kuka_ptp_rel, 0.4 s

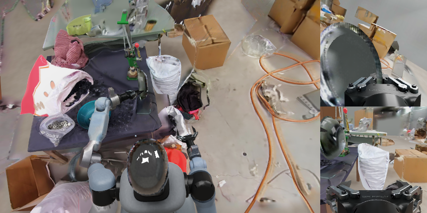R joints -97 79 35 128 9 -13 -5, 428 -215 136, 96 14 -24, 15 -99 3, 103. L joints 19 -63 -9 -68 -41 37 47, 691 69 227, 47 -85 -22, -75 -52 41, 13. Camera -143 -44 1360, 52 -1 -85, -5 -100 -2

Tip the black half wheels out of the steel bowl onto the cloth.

L: PTP_REL {A1 -5.01, A2 7.83, A3 15.55, A4 -8.13, A5 9.50, A6 -4.16, A7 1.21}
L: GRIP(0.0)
